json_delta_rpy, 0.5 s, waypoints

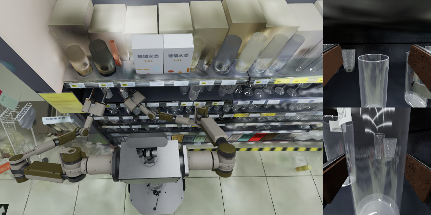R 591 219 72, 68 72 17, 73 -69 0, 67. L 528 363 162, 92 -30 25, -31 -95 -1, 84. Camera -161 -48 1230, 46 -2 -89, -4 -100 0

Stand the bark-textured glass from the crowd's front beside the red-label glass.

{"right": {"position": {"x": -12.1, "y": -10.4, "z": 11.2}, "grip": 1.00}, "left": {"position": {"x": 1.7, "y": 0.8, "z": -1.5}, "rotation": {"roll": 0.0, "pitch": 0.3, "yaw": 0.1}}}
